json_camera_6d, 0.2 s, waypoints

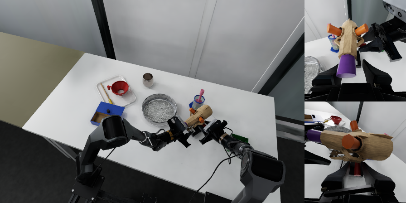R 267 122 931, -43 -37 82, 79 -59 15, 33. L 183 141 928, 77 -17 61, 53 71 -47, 49. Camera 928, -1 -58 -82
{"right": {"position": [0.267, 0.122, 0.931], "rotation": [-0.433, -0.718, -0.546, 0.792, -0.592, 0.151], "gripper": 0.033}, "left": {"position": [0.183, 0.141, 0.928], "rotation": [0.349, -0.683, -0.641, 0.527, 0.709, -0.468], "gripper": 0.049}}

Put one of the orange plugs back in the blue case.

{"right": {"position": [0.270, 0.124, 0.932], "rotation": [-0.428, -0.724, -0.541, 0.798, -0.584, 0.149], "gripper": 0.033}, "left": {"position": [0.180, 0.137, 0.933], "rotation": [0.344, -0.697, -0.629, 0.549, 0.693, -0.467], "gripper": 0.050}}
